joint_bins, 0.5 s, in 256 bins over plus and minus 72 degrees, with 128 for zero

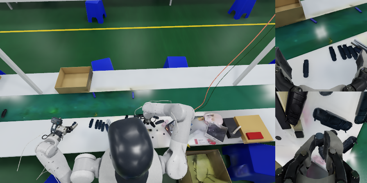R joints 33 -76 -63 -102 9 -22 38, 385 -148 50, 0 0 -100, 100 -5 0, 14. L joints 109 -73 -146 -119 19 -49 -66, 351 451 247, 90 -34 -28, -35 -94 0, 126. Camera -102 -30 1280, 56 -3 -83, -6 -100 0

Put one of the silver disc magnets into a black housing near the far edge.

109 112 133 171 129 105 132 17 128 128 128 128 128 128 128 255
